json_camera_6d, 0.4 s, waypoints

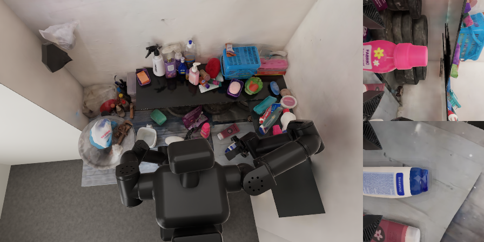R 376 175 1337, 6 16 99, -53 -83 16, 99. L 152 71 1317, 72 -65 24, 69 67 -26, 97. Camera 1391, -2 -34 -94
{"right": {"position": [0.376, 0.175, 1.337], "rotation": [-0.844, 0.535, -0.038, -0.534, -0.830, 0.163], "gripper": 0.099}, "left": {"position": [0.152, 0.071, 1.317], "rotation": [-0.010, -0.356, -0.934, 0.691, 0.673, -0.264], "gripper": 0.097}}

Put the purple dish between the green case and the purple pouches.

{"right": {"position": [0.376, 0.175, 1.337], "rotation": [-0.844, 0.535, -0.038, -0.533, -0.830, 0.163], "gripper": 0.098}, "left": {"position": [0.090, 0.045, 1.271], "rotation": [-0.152, -0.548, -0.822, 0.885, 0.295, -0.360], "gripper": 0.097}}
